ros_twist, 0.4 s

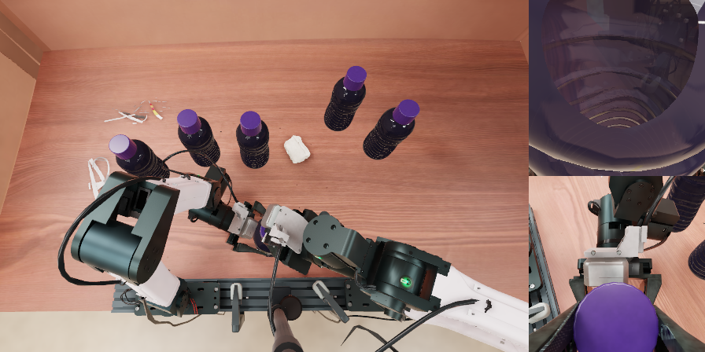R 132 21 214, 34 70 -63, 90 -44 1, 46. L 135 30 85, -40 -89 -22, -91 41 1, 76. Camera 58 28 787, 31 1 -95, -2 -100 -2

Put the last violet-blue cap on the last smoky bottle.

right_twist: {linear: {x: -0.002, y: -0.005, z: -0.031}, angular: {x: -0.08, y: 0.04, z: 0.00}}
right_gripper: {position: 0.041}
left_twist: {linear: {x: 0.000, y: 0.000, z: 0.000}, angular: {x: 0.00, y: 0.00, z: 0.00}}
left_gripper: {position: 0.070}
